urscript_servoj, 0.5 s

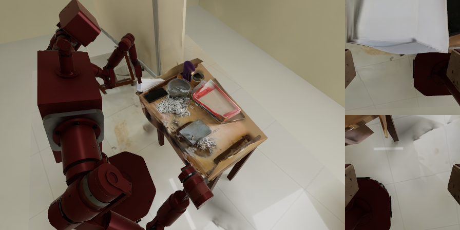R joints 137 -66 -81 -117 30 131 7, 338 -411 122, 27 2 -96, -2 -100 -3, 74. L joints 34 80 -70 -110 -35 138 -37, 336 405 125, 1 -4 -100, -2 -100 4, 74. Camera 135 -580 934, 27 57 -78, 90 -43 0
servoj([2.3888, -1.1481, -1.4212, -2.0340, 0.5284, 2.2935, 0.1232]) # right
rq_move(0) # right
servoj([0.5968, 1.3958, -1.2144, -1.9148, -0.6027, 2.4171, -0.6459]) # left
rq_move(0) # left

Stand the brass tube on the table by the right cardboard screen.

servoj([2.4589, -1.2681, -1.5696, -2.0836, 0.3966, 2.3062, 0.2437]) # right
servoj([0.5968, 1.3972, -1.2144, -1.9144, -0.6019, 2.4171, -0.6463]) # left
